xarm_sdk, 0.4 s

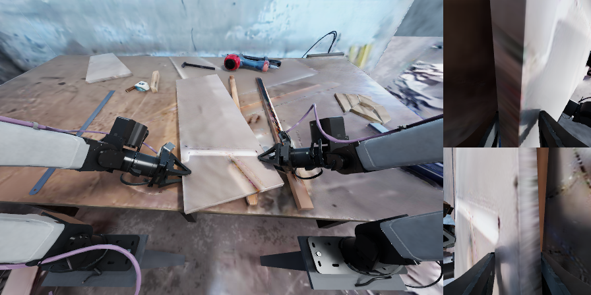R 251 -137 63, 28 80 -53, 7 -56 -82, 34. L 193 119 65, 5 -81 -59, 24 -56 79, 30. Camera -14 0 464, 62 1 -78, 1 -100 0
right.set_servo_cartesian([251.0, -137.3, 63.3, -122.6, -12.3, -11.7])
right.set_gripper_position(324)
left.set_servo_cartesian([192.8, 118.9, 64.6, 126.5, 9.4, 10.6])
left.set_gripper_position(282)

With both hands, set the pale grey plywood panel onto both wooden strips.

right.set_servo_cartesian([251.3, -123.3, 93.0, -117.2, -13.8, -8.6])
right.set_gripper_position(288)
left.set_servo_cartesian([204.7, 106.1, 92.5, 122.0, 5.5, 8.1])
left.set_gripper_position(263)
